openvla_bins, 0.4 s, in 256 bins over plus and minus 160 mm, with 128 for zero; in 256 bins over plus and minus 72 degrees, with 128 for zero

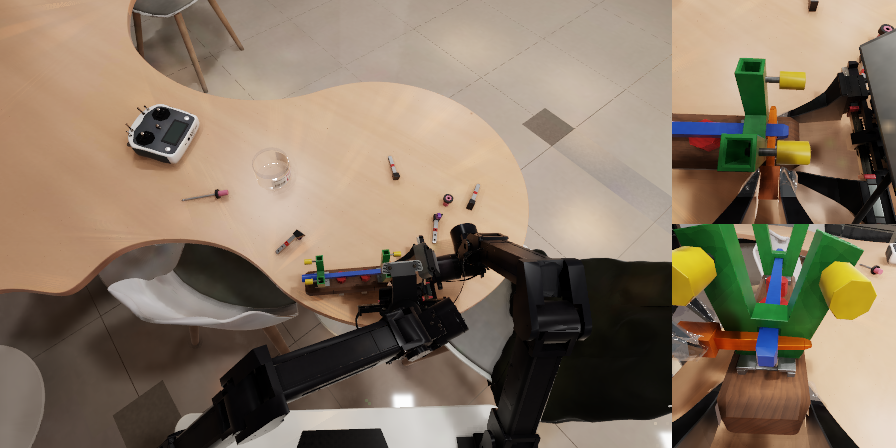R 138 123 878, -96 21 19, -9 -87 48, 52. L 126 137 818, -6 -34 94, 100 -7 4, 13. Camera 877, -1 -48 -88

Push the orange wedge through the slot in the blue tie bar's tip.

128 128 128 128 128 128 118 129 129 128 128 128 128 0
